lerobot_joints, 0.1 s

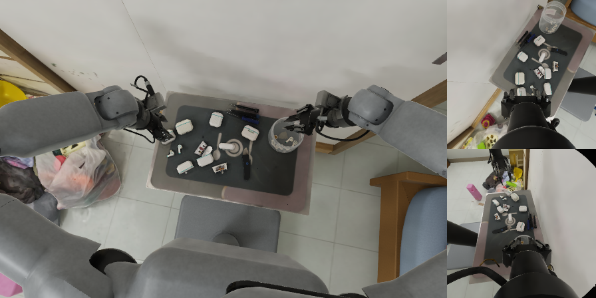R joints 47 43 -109 96 61 -11 -35, 459 -121 150, 4 50 -87, 100 -9 -1, 22. L joints -57 -29 122 -112 -73 33 13, 392 262 112, 14 -22 -97, -84 -54 0, 60. Camera 158 34 1023, 21 4 -98, 16 -99 0
{"right_j1.pos": 46.6, "right_j2.pos": 43.3, "right_j3.pos": -109.1, "right_j4.pos": 96.0, "right_j5.pos": 61.4, "right_j6.pos": -11.1, "right_j7.pos": -34.5, "right_grip.pos": 25, "left_j1.pos": -56.8, "left_j2.pos": -29.3, "left_j3.pos": 121.7, "left_j4.pos": -111.6, "left_j5.pos": -73.3, "left_j6.pos": 33.2, "left_j7.pos": 12.5, "left_grip.pos": 68}

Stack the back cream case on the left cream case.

{"done": true}
